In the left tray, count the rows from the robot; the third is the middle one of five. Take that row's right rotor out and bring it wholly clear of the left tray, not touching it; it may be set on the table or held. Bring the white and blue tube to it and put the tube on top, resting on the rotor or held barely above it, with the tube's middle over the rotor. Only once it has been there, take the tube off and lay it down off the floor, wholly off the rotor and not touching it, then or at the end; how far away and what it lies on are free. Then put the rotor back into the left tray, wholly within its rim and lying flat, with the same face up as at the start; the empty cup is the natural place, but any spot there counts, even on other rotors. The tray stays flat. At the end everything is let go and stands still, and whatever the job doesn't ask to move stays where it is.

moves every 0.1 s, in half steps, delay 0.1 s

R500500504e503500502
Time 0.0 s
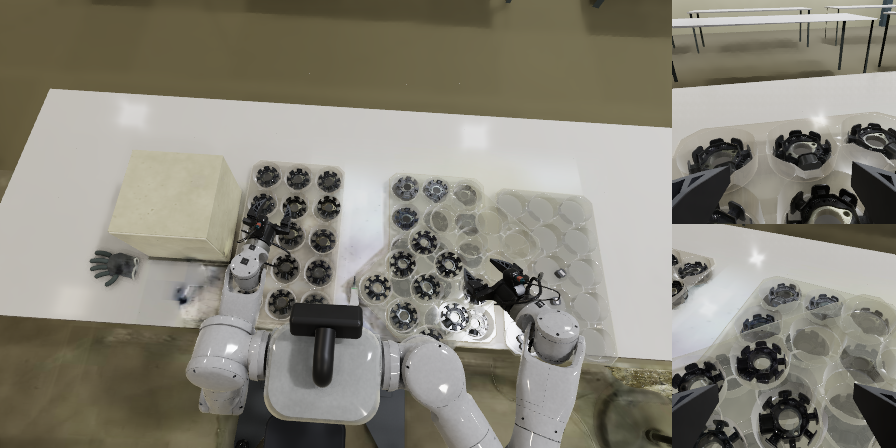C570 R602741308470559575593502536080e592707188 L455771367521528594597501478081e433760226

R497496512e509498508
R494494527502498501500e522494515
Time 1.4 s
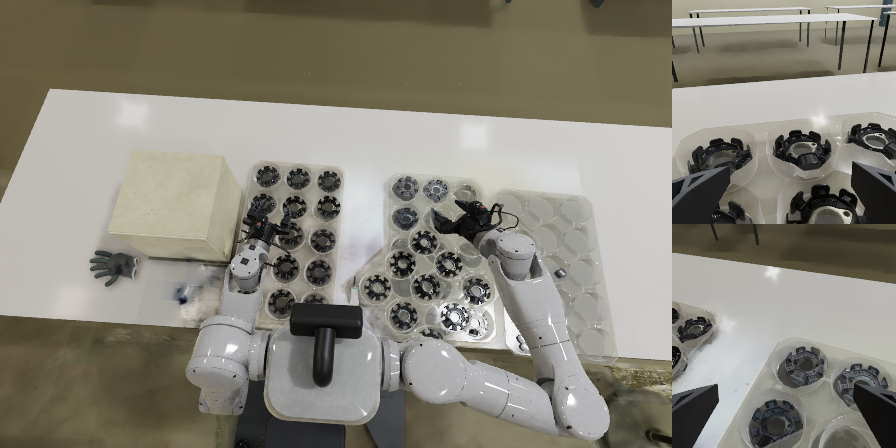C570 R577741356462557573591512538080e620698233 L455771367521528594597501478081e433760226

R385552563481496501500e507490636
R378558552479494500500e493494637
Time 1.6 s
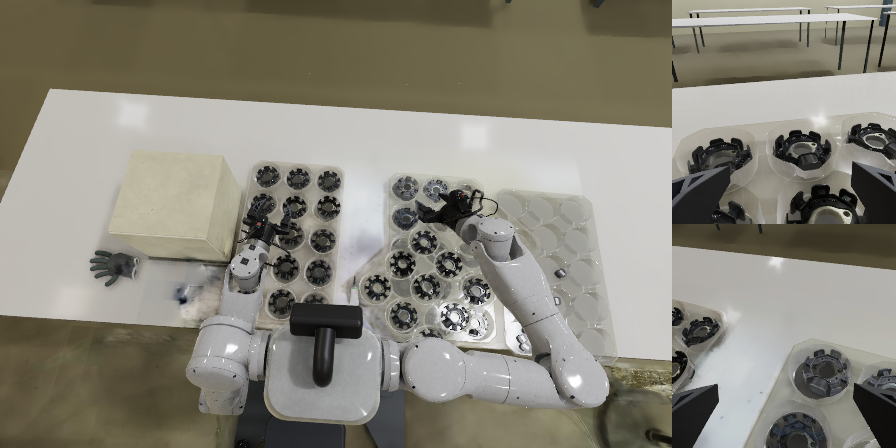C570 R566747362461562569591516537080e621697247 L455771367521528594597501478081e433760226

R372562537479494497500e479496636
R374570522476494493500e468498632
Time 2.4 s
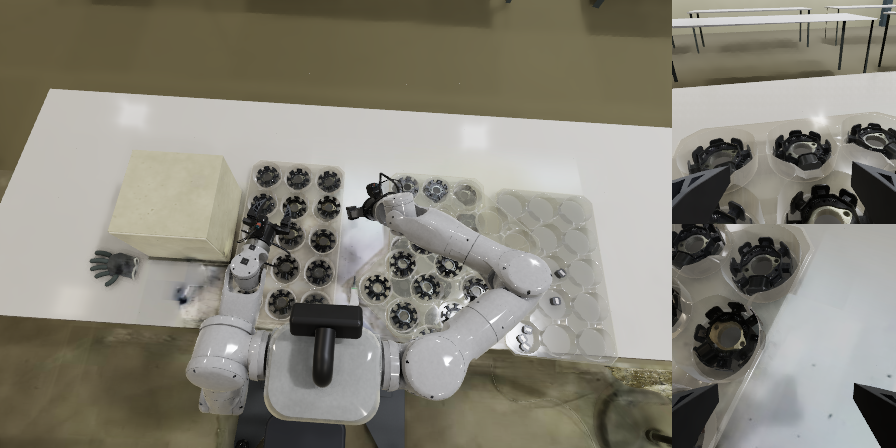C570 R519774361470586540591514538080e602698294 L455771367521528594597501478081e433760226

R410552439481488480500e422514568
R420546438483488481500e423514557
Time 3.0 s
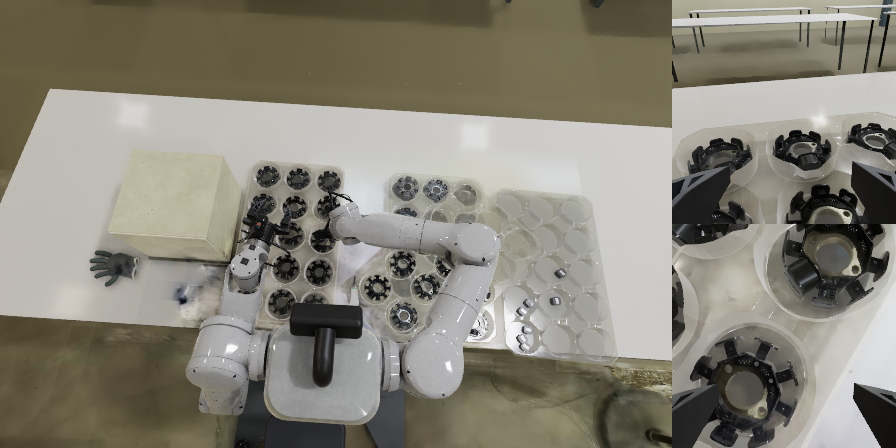C570 R499786344485596524588502547080e581701309 L455771367521528594597501478081e433760226

R476514470493494492500e466506515
R487508483499496495500e479504509
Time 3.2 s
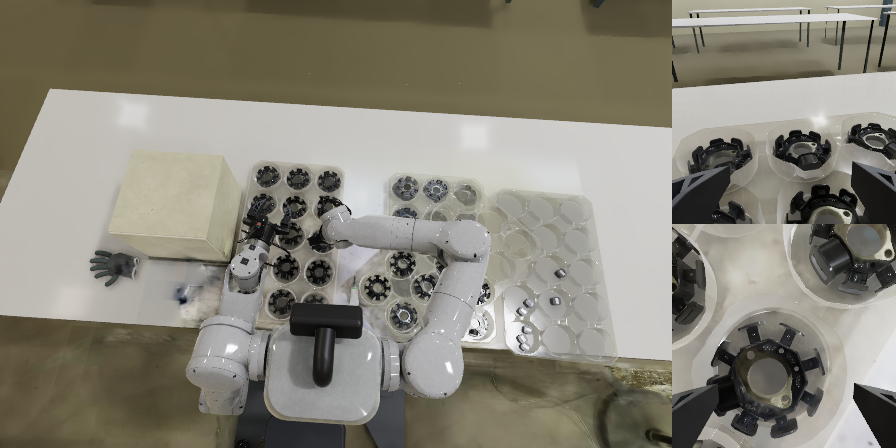C570 R497788341487597521588501548080e578702310 L455771367521528594597501478081e433760226

R493504492e491502504
R498502496
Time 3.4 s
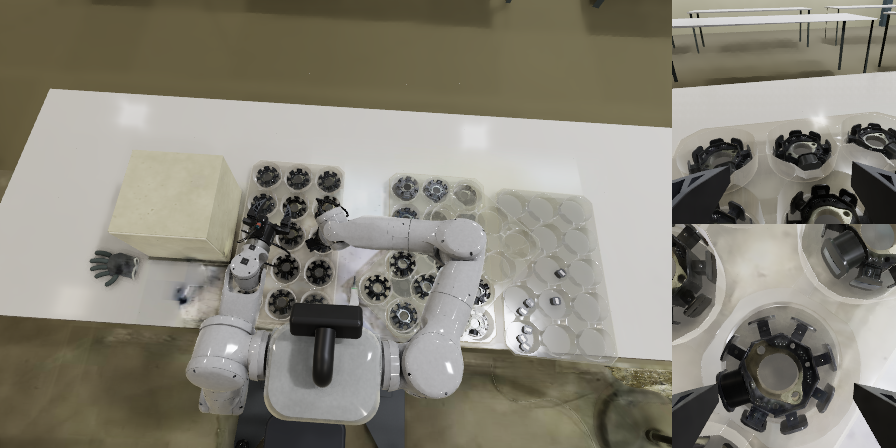C570 R496788340488597521587500549080e577702311 L455771367521528594597501478081e433760226

hold
hold
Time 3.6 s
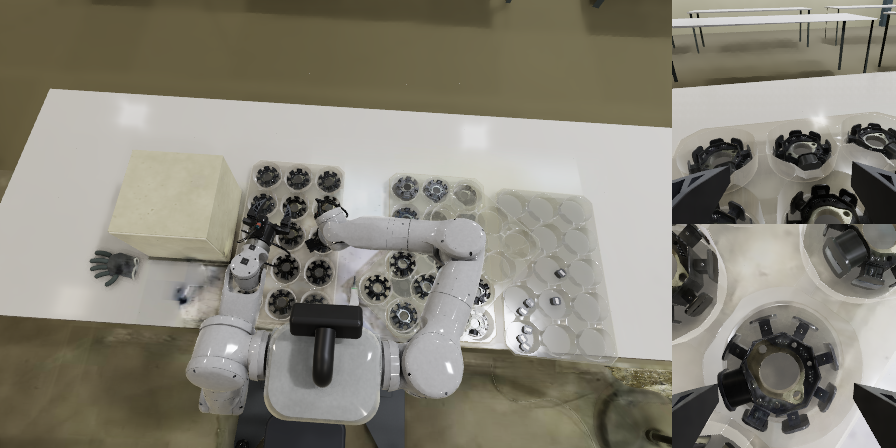C570 R496788340488597521587500549080e577702311 L455771367521528594597501478081e433760226

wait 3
R492504502492514498460
R481506505486528496460
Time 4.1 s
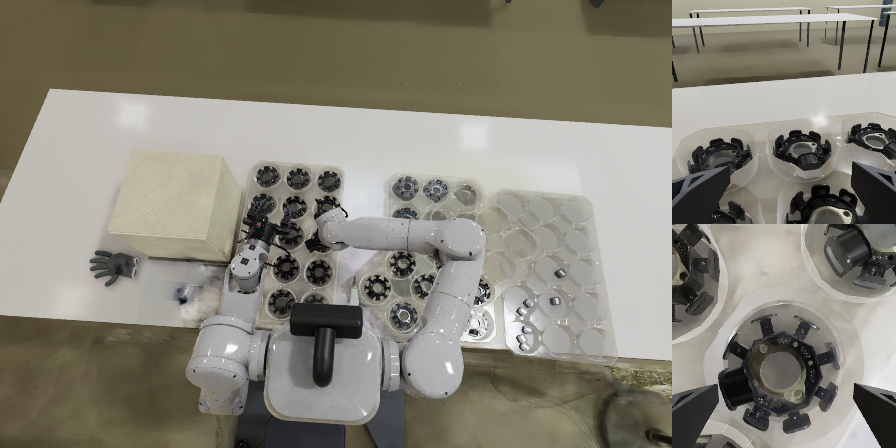C570 R496789340490598519589500546067e575702312 L455771367521528594597501478081e433760226

R474506508484532495470
R474506508484532495489
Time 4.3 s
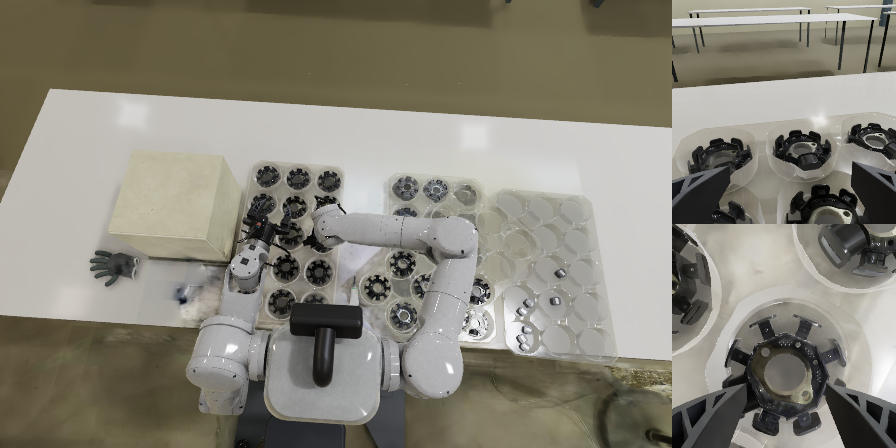C570 R493789340494599515594501535039e570703313 L455771367521528594597501478081e433760226

R474506508486532496500
R474506508485532498500
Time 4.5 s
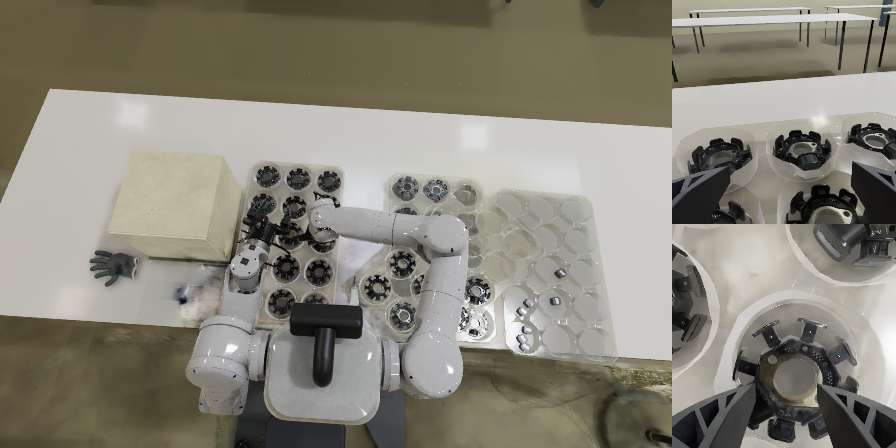C570 R491790341497599510597501523037e565704314 L455771367521528594597501478081e433760226

R475508507483532497500
R476508509484534495500
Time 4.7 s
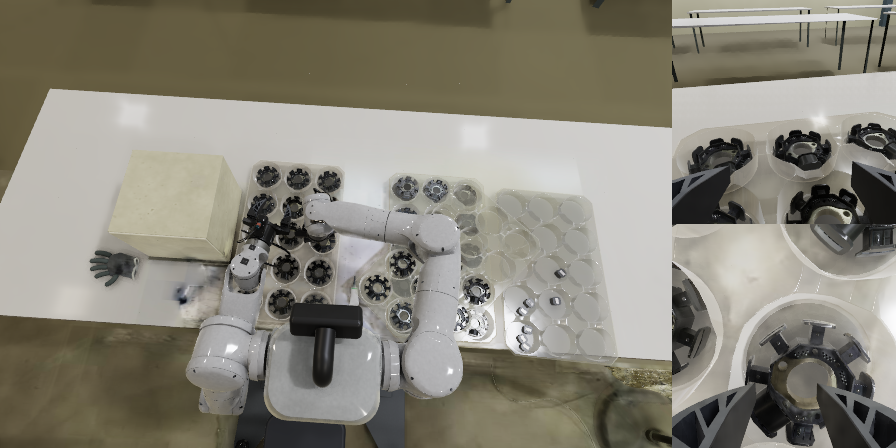C570 R489791342499600504599501511037e561706315 L455771367521528594597501478081e433760226

R483516506492520498500
R494524503
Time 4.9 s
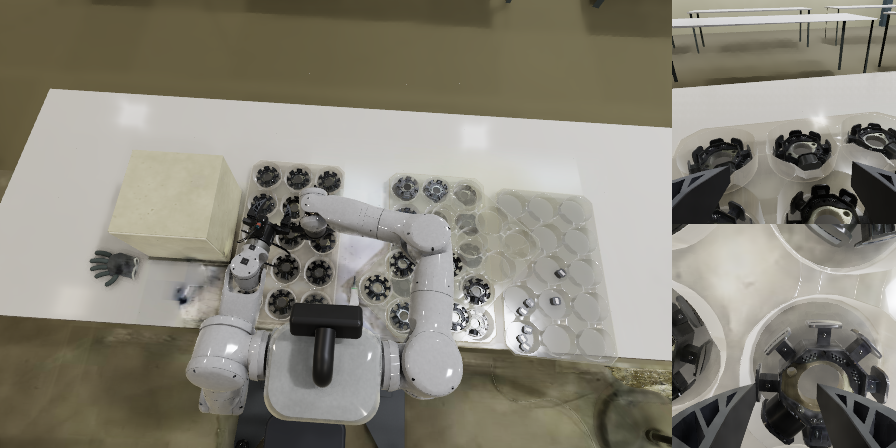C570 R487792342500600500600500503037e558707315 L455771367521528594597501478081e433760226

R500530500
R500528500
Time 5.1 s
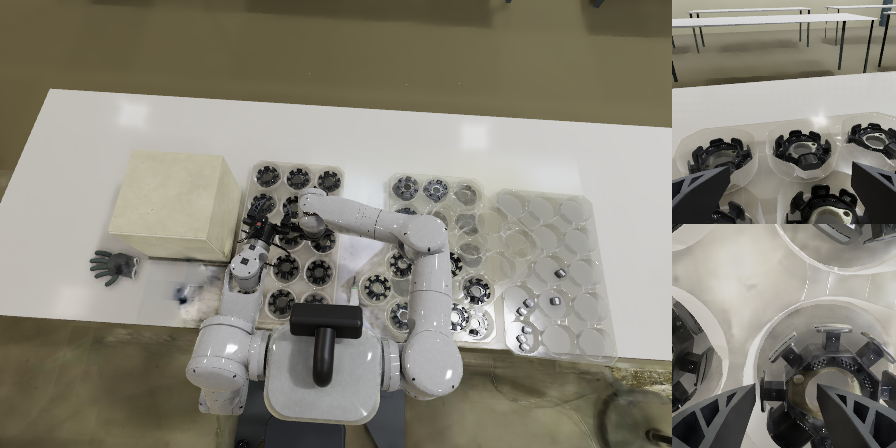C570 R487795342500600500600500503037e557708315 L455771367521528594597501478081e433760226

R500520500e499524495
R500514500e500522496
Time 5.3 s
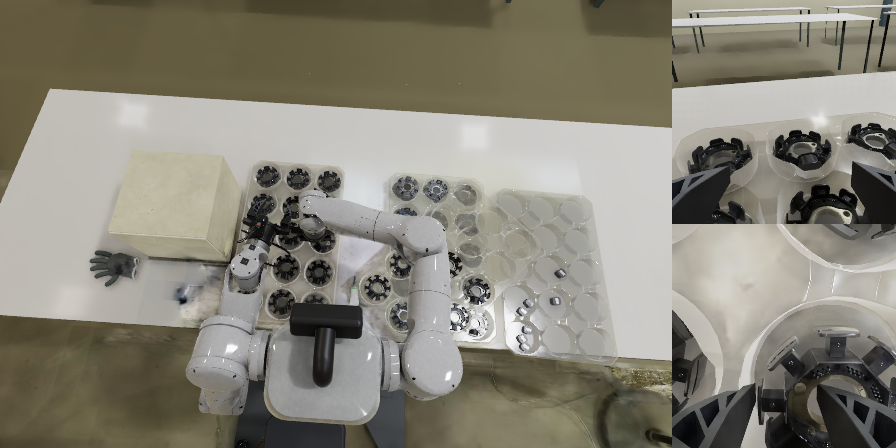C570 R487798342501600501600499503037e556710314 L455771367521528594597501478081e433760226

R500506500499500502476
R502502504499500502476
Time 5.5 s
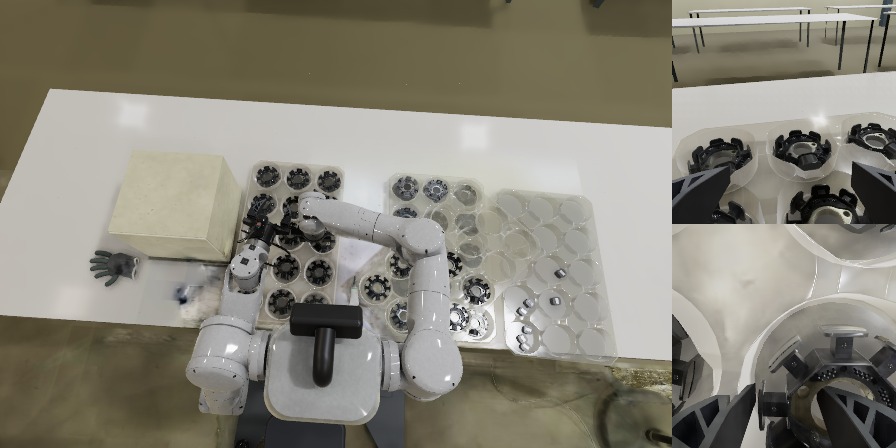C570 R487799342500600500600500503027e556712314 L455771367521528594597501478081e433760226

R500498504499500502486
R501498503500500500487
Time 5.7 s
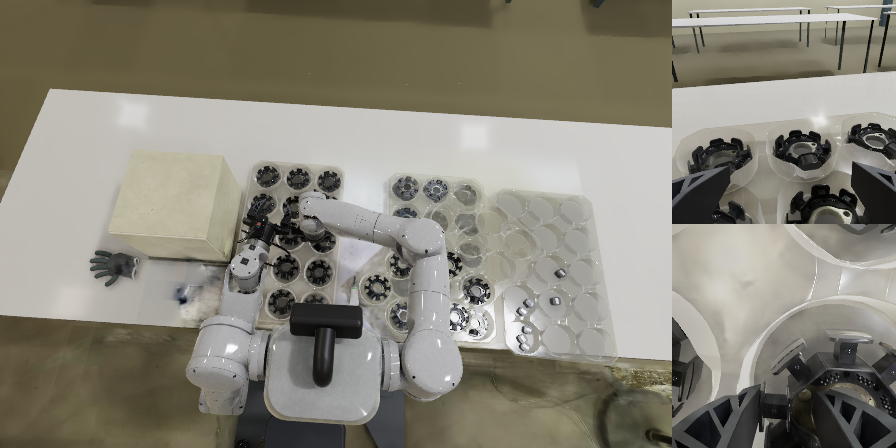C570 R487799342500600500600500503026e557712314 L455771367521528594597501478081e433760226

R502486501500500500487
R502476501500500500487
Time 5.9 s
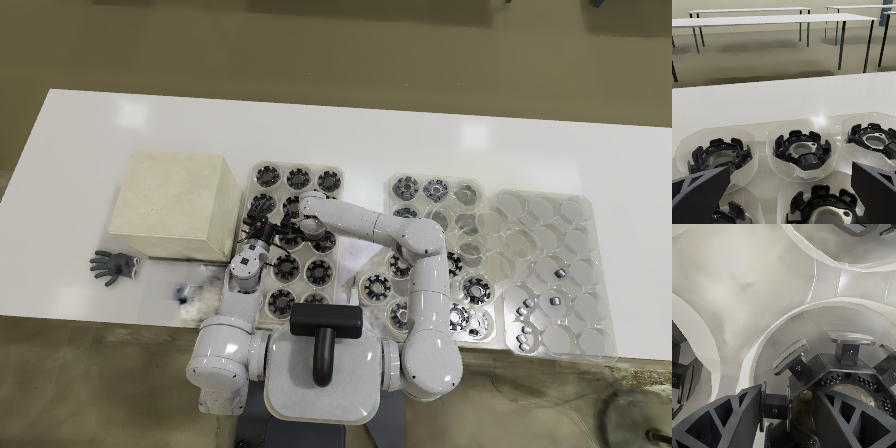C570 R487798342500600500600500504026e557711314 L455771367521528594597501478081e433760226

R500466504
R500466504
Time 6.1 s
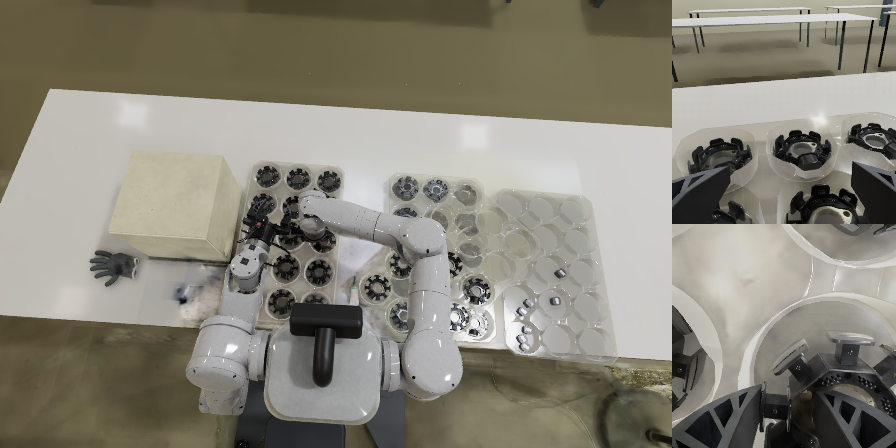C570 R487795342501600500600499504026e557710314 L455771367521528594597501478081e433760226

R500466504
R500466504
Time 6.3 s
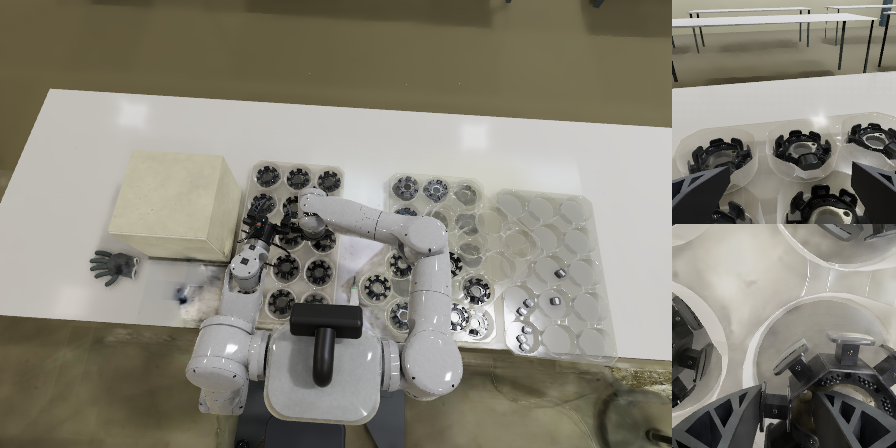C570 R487792342500600500600500504026e558709315 L455771367521528594597501478081e433760226

R500466504
R500472504
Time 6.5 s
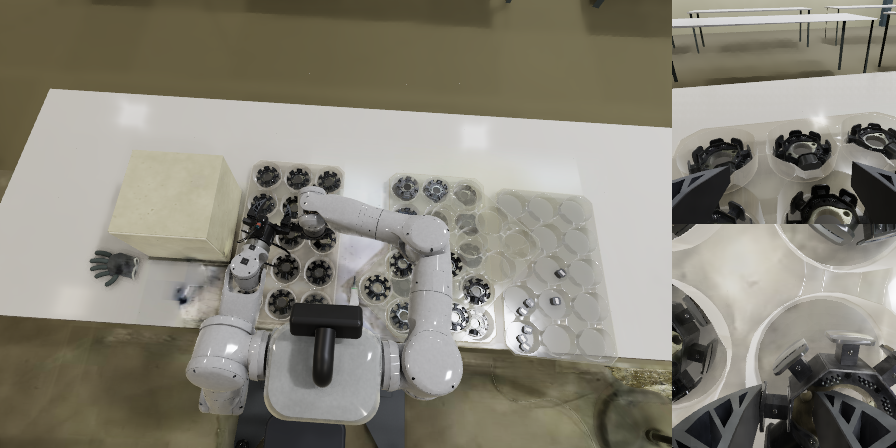C570 R487789342501600500600499504026e558708315 L455771367521528594597501478081e433760226

R498484503
R498494503
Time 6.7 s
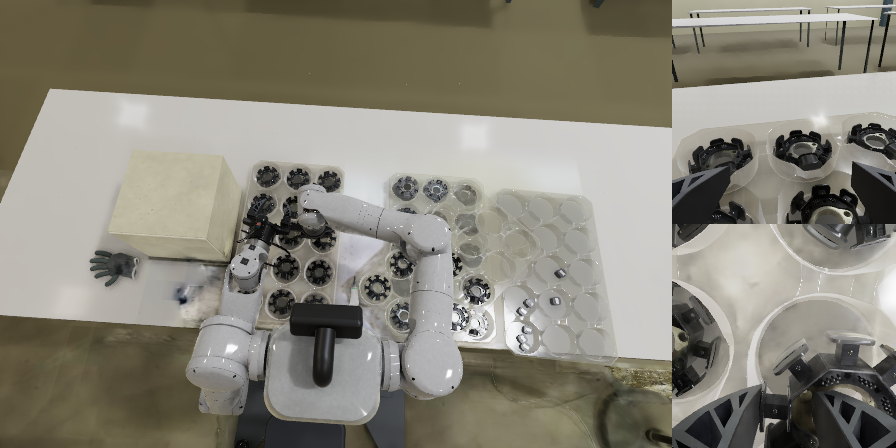C570 R487788342501600500600499504026e558707315 L455771367521528594597501478081e433760226

R499496502
R499496502
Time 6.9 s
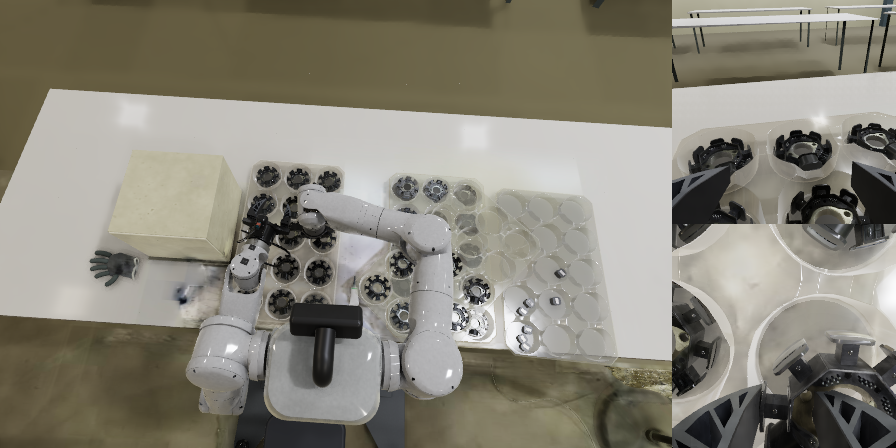C570 R487788342500600500600500504026e558707315 L455771367521528594598501478081e433760226

R499496502
R498496503
R499496502
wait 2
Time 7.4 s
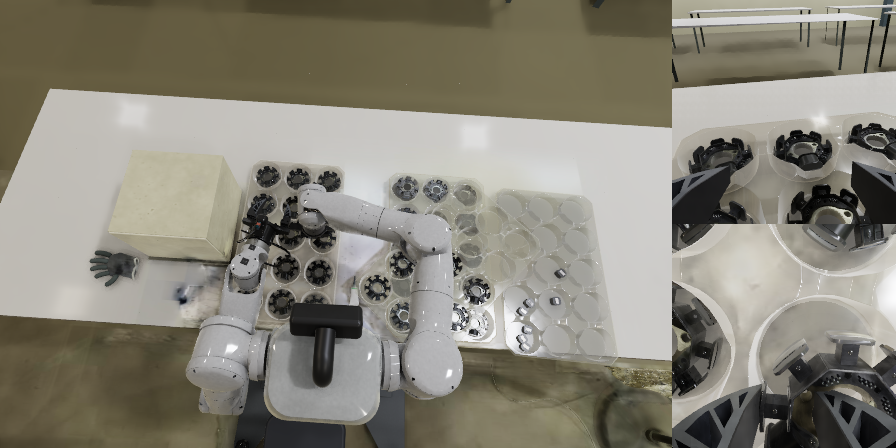C570 R487787342500600500600500503026e558707315 L455771367521528594598501478081e433760226

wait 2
R516500505500506500490e513500498
R555502513499518502490e546502492
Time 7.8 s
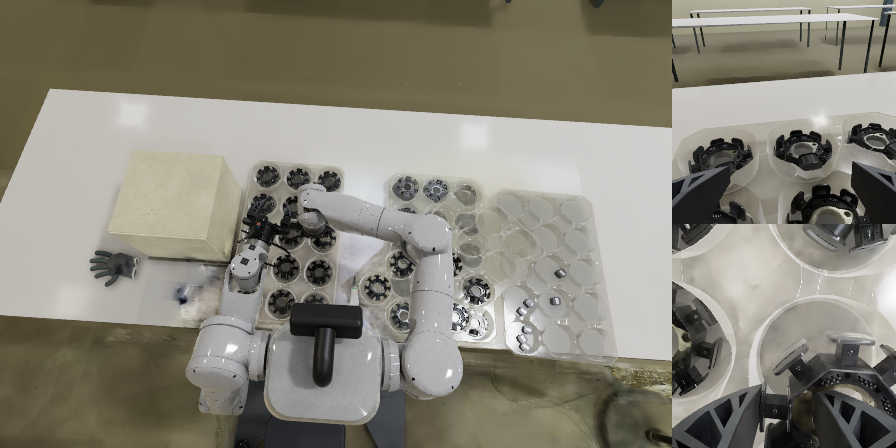C570 R488787342500600500600500502026e560707315 L455771367521528594598501478081e433760226

R605504522500532500490e587502481
R639504523498544499490e611502467
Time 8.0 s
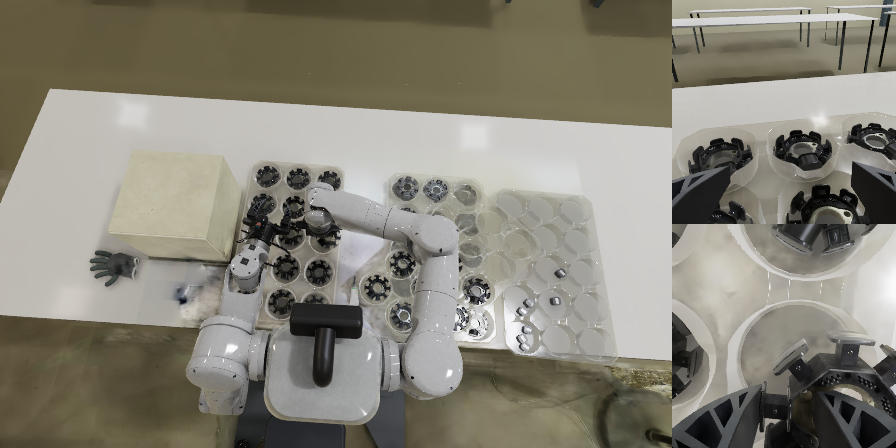C570 R497787345499600500600501491026e568707313 L455771367521528594597501478081e433760226

R645502512498544499490e613500457
R625500503498538499490e598500455
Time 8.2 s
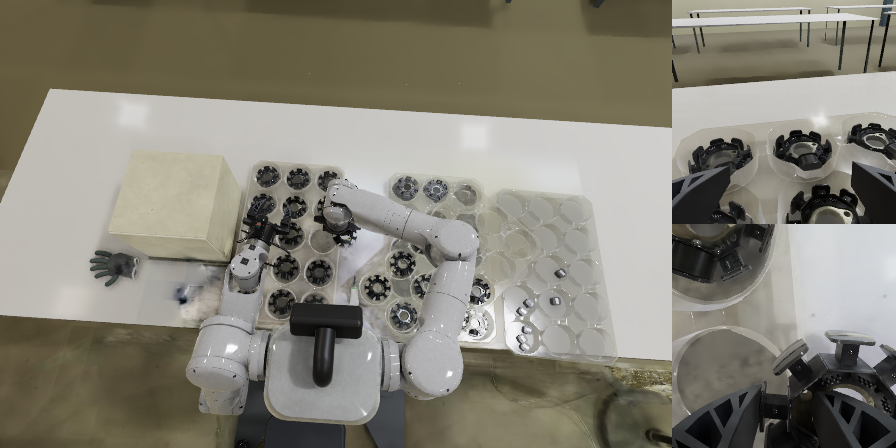C570 R512787347499600500597501475026e579707309 L455771367521528594597501478081e433760226

R584500495500524500490e563500467
R535502495500510500490e527500485
